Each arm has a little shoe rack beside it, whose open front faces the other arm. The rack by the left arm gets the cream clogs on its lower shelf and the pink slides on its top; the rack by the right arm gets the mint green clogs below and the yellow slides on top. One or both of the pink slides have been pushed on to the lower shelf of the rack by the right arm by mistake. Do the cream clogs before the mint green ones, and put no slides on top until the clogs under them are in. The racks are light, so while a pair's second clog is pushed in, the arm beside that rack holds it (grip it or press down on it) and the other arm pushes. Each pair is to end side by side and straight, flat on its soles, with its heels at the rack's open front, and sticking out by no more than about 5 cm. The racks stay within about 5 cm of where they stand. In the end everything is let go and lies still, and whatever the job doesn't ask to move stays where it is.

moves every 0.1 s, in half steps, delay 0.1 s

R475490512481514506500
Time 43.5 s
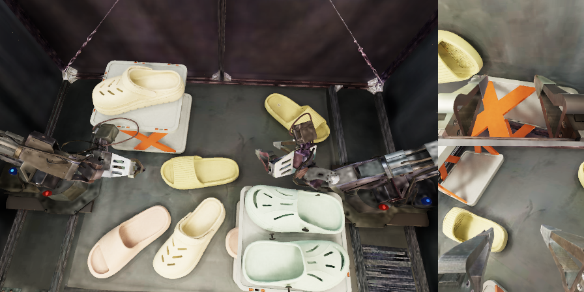C566 R531675326444554563583532546063 L431697317534588533406529520062

R448478522463528515500
R419462538445544524491
R402452545437552529491
R396450551431554534489
R391448552430552537493
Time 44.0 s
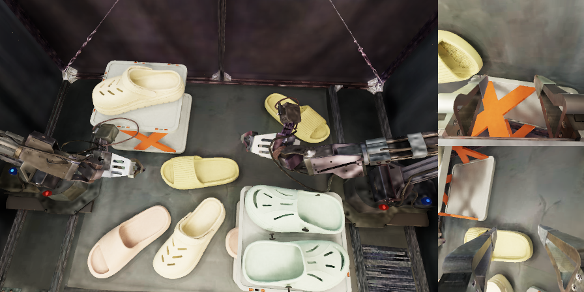C566 R518671334454568557585552507053 L431697318534588533406529520062

R391446553427550540490
R388446555427546540493
R388444557424544542490
R389442559422542541493
R391440560422536543495
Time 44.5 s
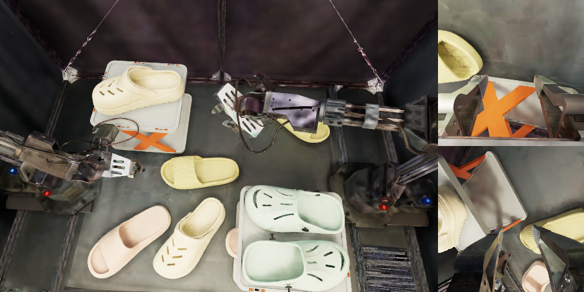C566 R495664348452582532560557444038 L431697318534588533406529520062

R392436562422534543500
R394432563423528546500
R397430560424522548500
R417434550436514544500
R435440535449508538500
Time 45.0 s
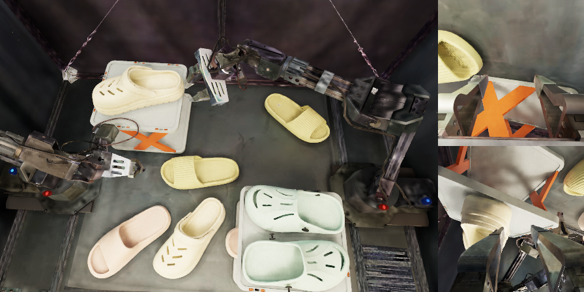C566 R474658363434575498529523407035 L430697317534588533406529520062

R461446516471504524500
R478454501488500515500
R490456492499498510500
R492458491501500509500
R492458491503500510500
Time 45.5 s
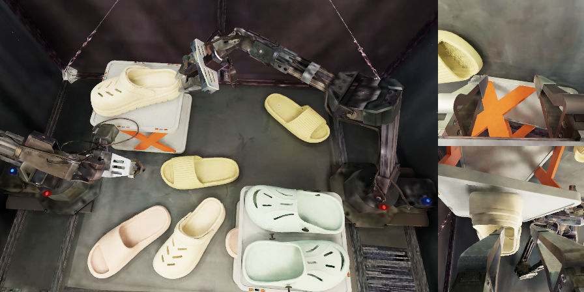C566 R468656367426567488524509403035 L430697317534588533406529520062

R494460494503500510500
R496464492502500507500
R498468493502500505500
R498474493
R498484493
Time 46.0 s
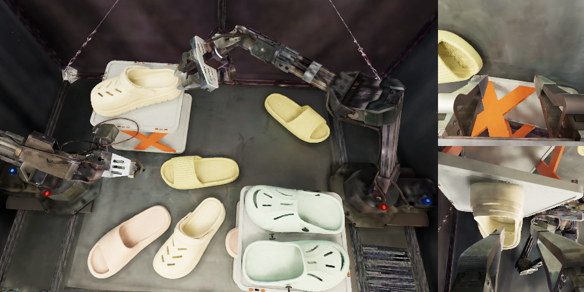C566 R468653367425565489523510403035 L430697317534588533406529520062

R499492496
R499500496
hold
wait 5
R470514490500494500500
R439528481500488500500
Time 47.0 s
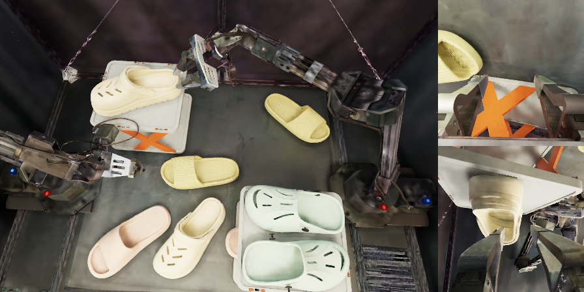C566 R467651366424564489524511403035 L430697317534588533406529520062

R426552481498488499500
R428564482499492497500
R456548491499498497465
R479532499499500497465
R494518506498502499480
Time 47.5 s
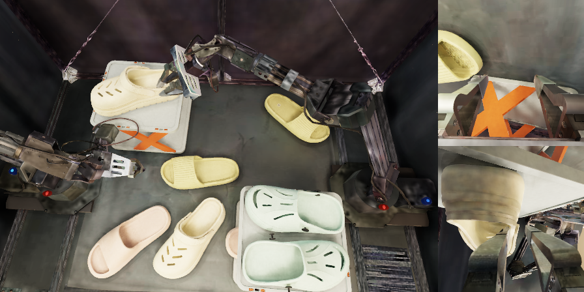C566 R455657362424564484529511405014 L430697317534588533406529520062

R496518507499500497494
R498518506499500497494
R498518506499500497494
R498494506
R500470506
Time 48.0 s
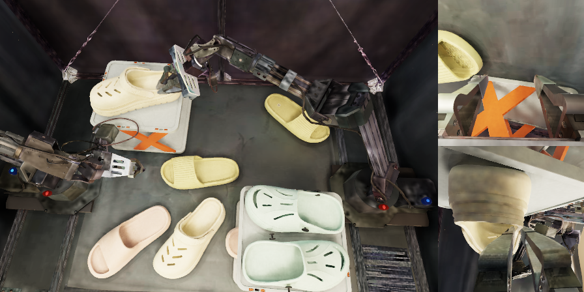C566 R454657362424563484529511405007 L430697317534588533406529520062

R501452504
R502442501
R502458501
R502476501
R501486503
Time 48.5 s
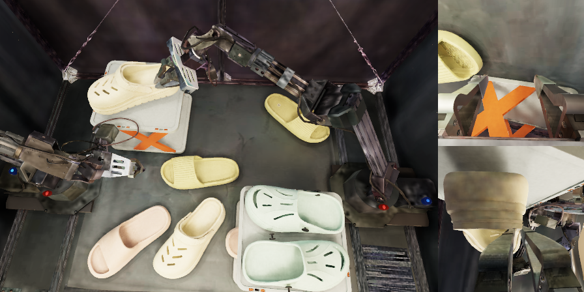C566 R454651363426565484530510405007 L430697317534588533406529520062

R499490502
R499490502
R501486504
R502492501
R502494501
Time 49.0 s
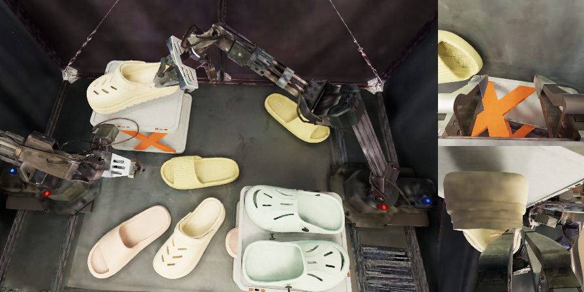C566 R454650363425565484530511405007 L430697317534588533406529520062

hold
R500494500
R500496500
R501496503
R501496503
R501496503
hold
R500496500
hold
R501496503
hold
R536488506500496500494
R571478509500492500494
R616468514501490503494
R646470518499492502494
R661482511
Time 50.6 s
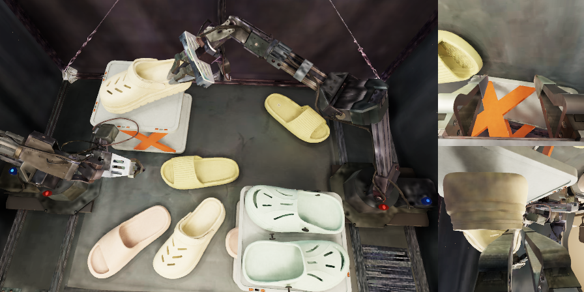C566 R467646364426564480535511407007 L430697317534588533406529520062

R666500502495496496494
R667518494495498496494
R666528489493502496494
R661546487494508498494
R654560487496512501494
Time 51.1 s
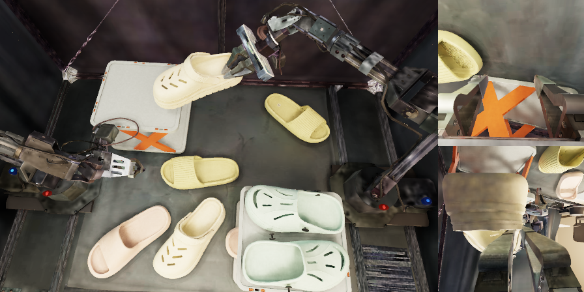C566 R504645365426564480535511407007 L430697317534588533406529520062

R615594485497520501494
R579622485499528502494
R530648485497538501494
R502660488494544500494
R493640489491538495494
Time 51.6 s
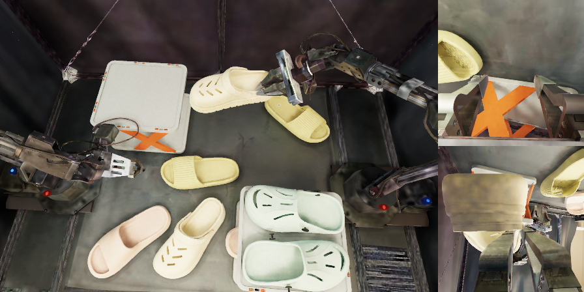C566 R525664365421562499513515402007 L430697317534588533406529520062

R492616487490530492494
R496580488490516492494
R498554487491506495495
R501538485493498496495
R500536483494496494495
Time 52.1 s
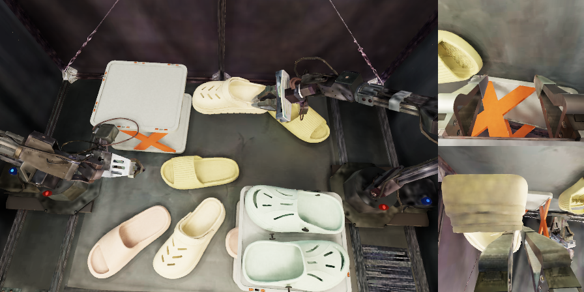C566 R524678365422562513494513401006 L430697317534588533406529520062

R500534483494496494495
R500534483494496494495
R499524485495496496495
R499516491
R499508496
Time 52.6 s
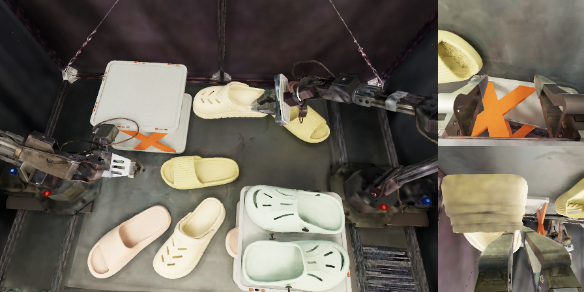C566 R524681364424564511496511401006 L430697317534588533406529520062

hold
hold
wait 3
R469510504
R435520505
R399524510
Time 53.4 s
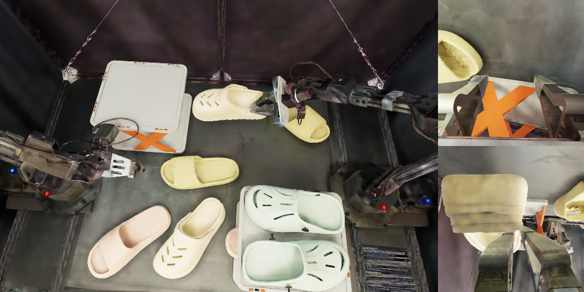C566 R521684363424564509496510401006 L430697317534588533406529520062

R381524514
R373520518503502503495
R371512519
R371502519
R371494519
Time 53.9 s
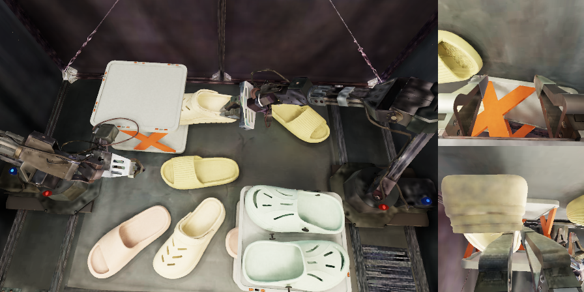C566 R496692365425565509497509401006 L430697317534588533406529520062

R369486519
R370484521
R383482521508500503495
R399482524508500503495
R418480525507500504495
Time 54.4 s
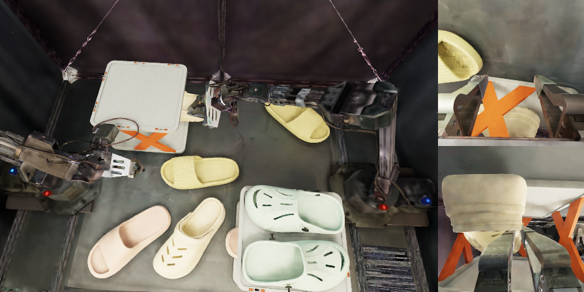C566 R470694368425565509495508400006 L430697317534588533406529520062

R430480525507500504495
R456478519505500504495
R476474513505500504495
R489474507
R492472506
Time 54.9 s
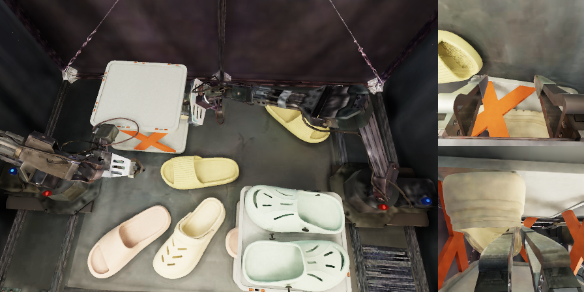C566 R460695370425566509496509401006 L430697317534588533406529520062

R492474506
R492474506
R495474509
R496478505
R498482506
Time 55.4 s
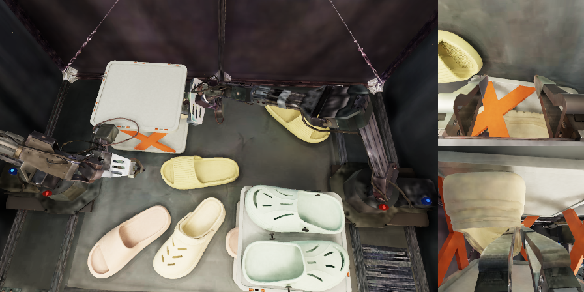C566 R459694371425565510496510401006 L430697317534588533406529520062

R499482504
R499486504
R499486502
R499486502
R499490502
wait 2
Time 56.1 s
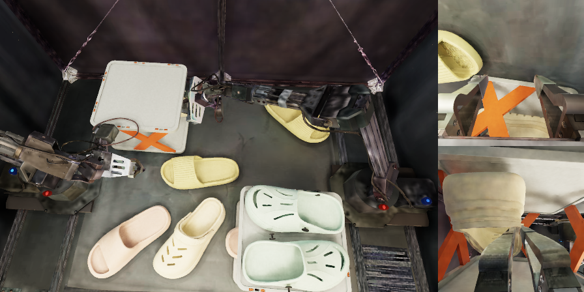C566 R459693371424564511495511401006 L430697317534588533406529520062

hold
R502516507
R501532509
R502530507500498500520
R505534504499498497520
R507538504498500495514
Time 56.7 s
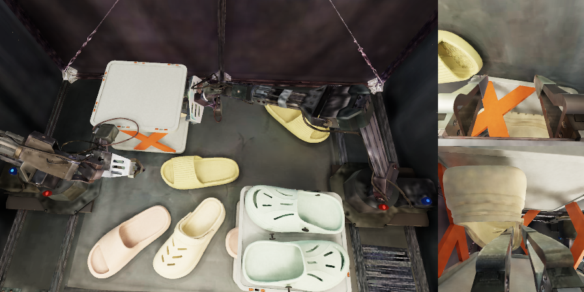C566 R458691371422562511496512401017 L430697317534588533406529520062

R509538505498500493500
R509538505498500493500
R509538505496500494500
R507528504
R530494500
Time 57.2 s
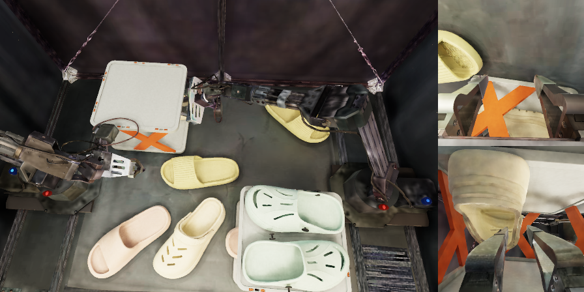C566 R458694371423563510496512401024 L430697317534588533406529520062

R553462493
R563430482511486499500
R565416471523470500500
R551440456537450498500
R537462443543434498500
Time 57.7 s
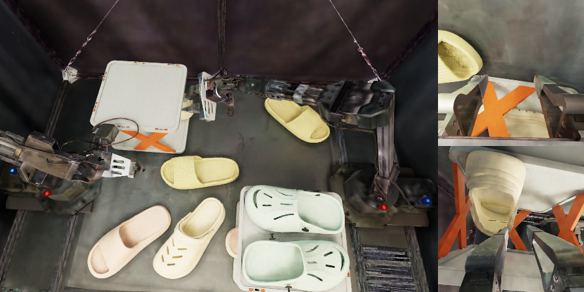C566 R469686369423564506509521403024 L430697317534588533406529520062

R525482433547426499500
R523490427549426500500
R522496425549426504500
R520498418551426507500
R518502415552426509505
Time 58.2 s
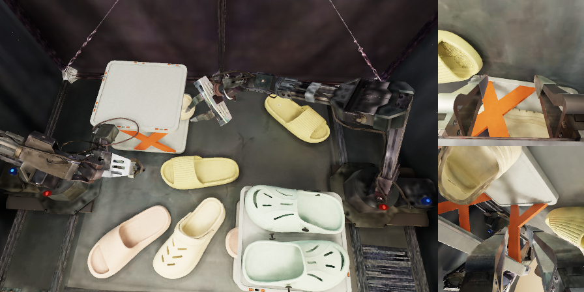C566 R474683356425565489557554438024 L430697317534588533406529520062

R516500410551424511505
R515502408550424513500
R514502410550424515500
R516504410550424519500
R517504413550424521500
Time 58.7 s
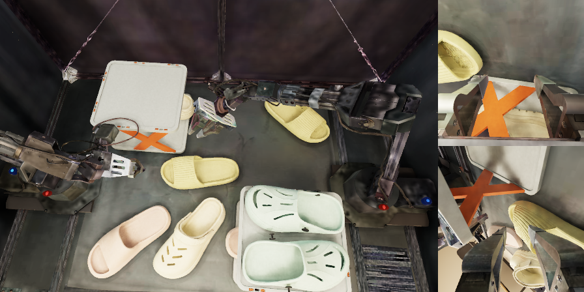C566 R477685340430567474568573506029 L430697317534588533406529520062

R520502412547426523500
R519502414547426524500
R520502412545424528505
R520506410543424529505
R522506410540424533500
